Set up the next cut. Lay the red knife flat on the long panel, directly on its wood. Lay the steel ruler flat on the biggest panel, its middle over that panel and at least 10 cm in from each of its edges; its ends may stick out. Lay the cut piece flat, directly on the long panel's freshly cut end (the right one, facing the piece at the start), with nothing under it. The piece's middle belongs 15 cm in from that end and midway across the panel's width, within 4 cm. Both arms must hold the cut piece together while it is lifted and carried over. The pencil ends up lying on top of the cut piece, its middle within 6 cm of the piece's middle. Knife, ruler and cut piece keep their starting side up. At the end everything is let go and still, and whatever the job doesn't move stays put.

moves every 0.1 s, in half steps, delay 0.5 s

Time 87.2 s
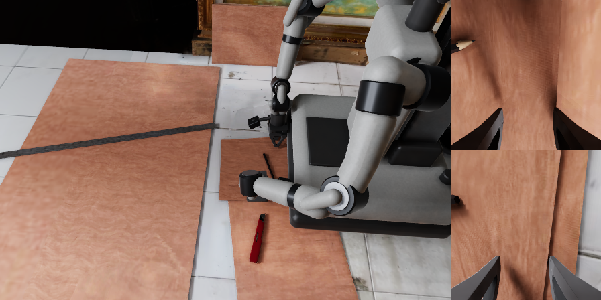C553 R551778467503597476501524597040e565653507 L532778409518596522496523403041e567678351

R495486502 L494486498
R490468503 L488466498
R486454503 L480452497
R474428507 L466426494
R466408511 L462406492
R473440509 L472436494
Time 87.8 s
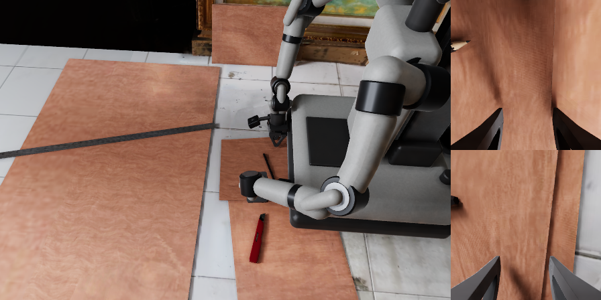C553 R550777467502597476500524597040e565652507 L532778408519596521496522403041e567677350

R486480508 L487478495
R506502502 L509504499
R508504501 L509504499
R508502501 L505502498
R507502503 L505502498
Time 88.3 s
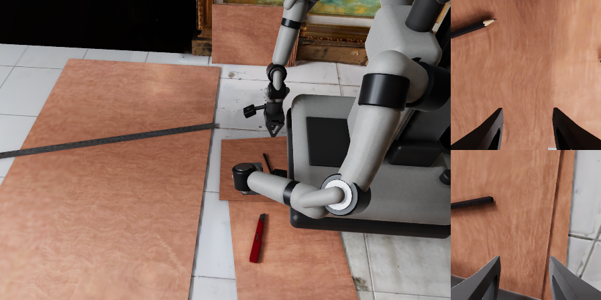C553 R545762468503597476499524597040e565641510 L525762407518596522497523403041e565670346

R505502504 L503502499
R504502501
R504502500
hold
hold
